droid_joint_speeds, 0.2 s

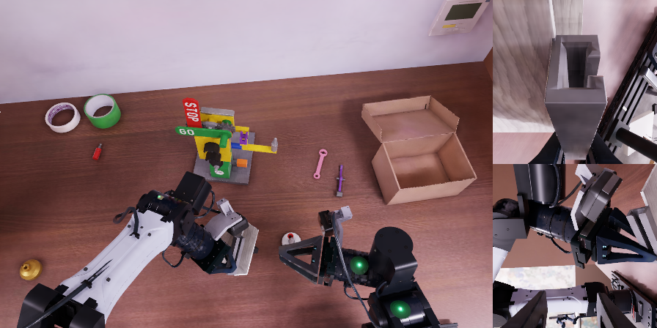R joints 7 31 17 -1 -64 76, 169 -73 231, 31 94 -12, -3 -11 -99, 34. L joints -29 91 61 -60 37 19, 185 36 119, -29 -53 -80, -64 -51 57, 13. Camera -1 1 919, 47 -3 -88, -9 -100 -2

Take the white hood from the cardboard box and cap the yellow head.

[-0.01, -0.01, -0.01, 0.00, 0.01, 0.01, 0.64, 0.19, -0.30, -0.34, 0.25, 0.42, 0.82, 1.00]
